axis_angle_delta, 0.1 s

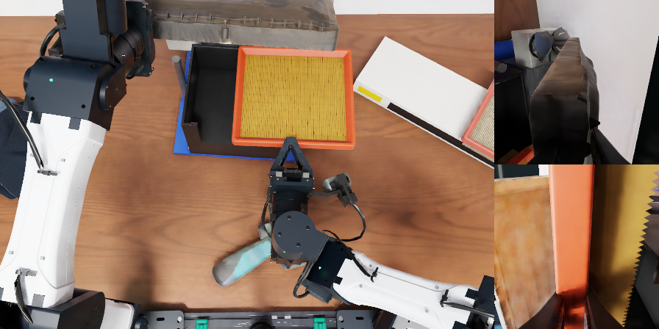R 295 -49 247, 100 -6 -2, -2 -3 -100, 14. L 444 187 381, 82 -5 -57, 57 -4 82, 20. Camera 20 31 898, 35 -1 -94, -1 -100 1

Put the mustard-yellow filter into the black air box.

right position: 0.2 3.3 1.3; rotation: 0.82 -0.50 -0.28 3.0; gripper: 0.0
left position: 0.0 0.0 -0.4; rotation: -0.30 0.49 -0.82 0.7; gripper: 1.4
